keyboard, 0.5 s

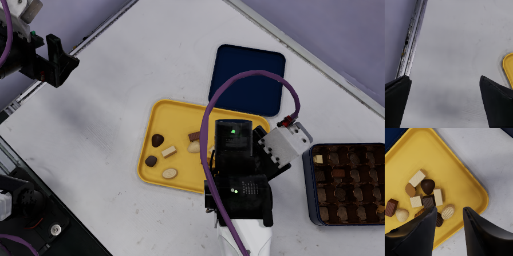R 109 636 110, 46 80 39, 59 6 -81, 32. L -282 539 324, 44 51 73, 86 0 -52, 86. Camera 762, -2 96 28, 100 2 0

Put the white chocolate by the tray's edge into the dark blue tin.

R> a28 f22 s2 e7 j1 x1
